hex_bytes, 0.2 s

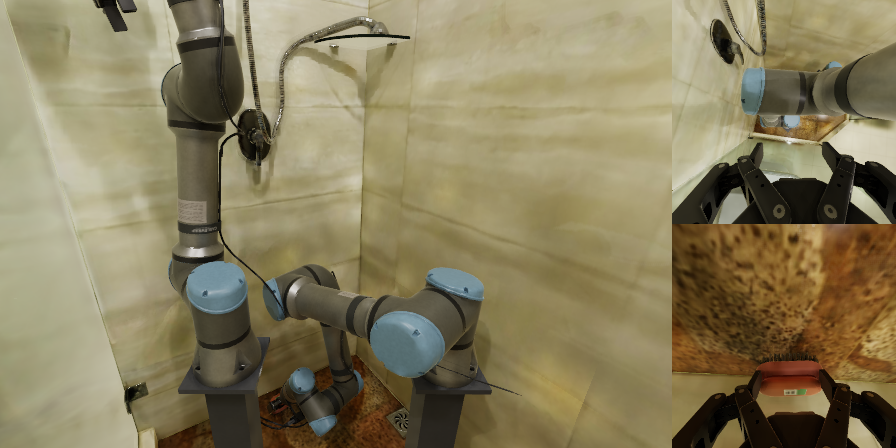R -192 1049 859, -31 86 41, -80 1 -60, 84. L -354 -133 604, 28 96 7, 66 -15 -74, 88. Camera 1112, 0 35 94, 100 -1 0

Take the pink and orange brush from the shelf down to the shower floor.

7FA7FF7F97F87FC80529A800800800800800800003
